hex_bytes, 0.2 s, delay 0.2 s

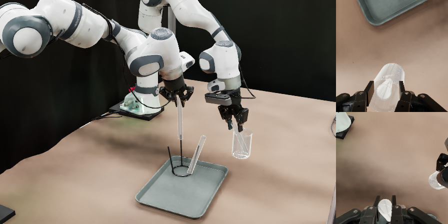R 47 514 1332, 20 86 47, 96 -9 -25, 20. L 275 630 1356, 18 98 -4, -65 15 75, 47. Camera 767, 0 38 92, 100 0 0

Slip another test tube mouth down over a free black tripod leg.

7CD7FD83A800800800FFF800800800800800800796
